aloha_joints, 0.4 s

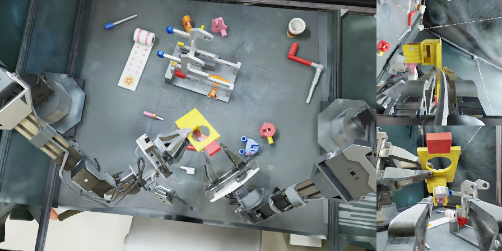R joints 40 39 16 -104 113 143, -113 -35 187, 69 57 45, 64 -77 0, 40. L joints -40 13 24 95 81 -64, -87 29 237, 64 -77 -2, 36 27 89, 7. Camera -196 22 919, 19 1 -98, 9 -100 1
[-0.693, 0.222, 0.427, 1.655, 1.408, -1.123, 0.11, 0.703, 0.689, 0.280, -1.820, 1.973, 2.496, 0.68]

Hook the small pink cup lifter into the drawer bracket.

[-0.693, 0.222, 0.427, 1.655, 1.408, -1.123, 0.00, 0.722, 0.692, 0.280, -1.823, 1.971, 2.501, 0.70]
